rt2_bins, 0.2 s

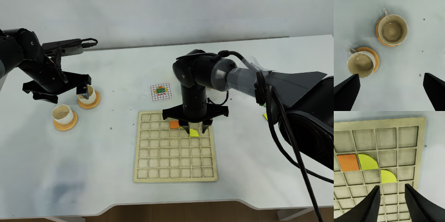R 330 -49 43, -11 -5 -99, -4 -100 5, 34. L 411 288 120, 17 -2 -99, 6 -100 3, 83. Camera 20 -2 630, 54 4 -84, -3 -100 -7

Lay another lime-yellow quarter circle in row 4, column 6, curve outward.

0 132 85 133 132 129 69 167 128 128 128 128 128 128 41
